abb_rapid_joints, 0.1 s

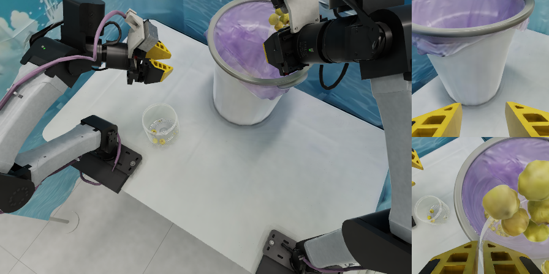R joints 43 96 125 -77 -13 -10, 257 -17 391, 32 61 -72, 86 -51 -6, 3. L joints 3 39 45 -41 49 28, 206 198 278, 58 -73 -37, -78 -62 -1, 36. Camera -99 -69 758, 35 18 -92, 49 -87 1
T_ROB_R: MoveAbsJ [43.3,96.1,125.3,-77.3,-13.2,-9.5], vmax, fine, tool0;
T_ROB_R: g_MoveTo 3.2;
T_ROB_L: MoveAbsJ [3.3,38.6,44.9,-41.3,49.1,28.4], vmax, fine, tool0;
T_ROB_L: g_MoveTo 36.5;

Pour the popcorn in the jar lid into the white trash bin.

T_ROB_R: MoveAbsJ [45.1,102.3,130.4,-73.5,-9.4,-7.1], vmax, fine, tool0;
T_ROB_R: g_MoveTo 0.0;
T_ROB_L: g_MoveTo 36.7;
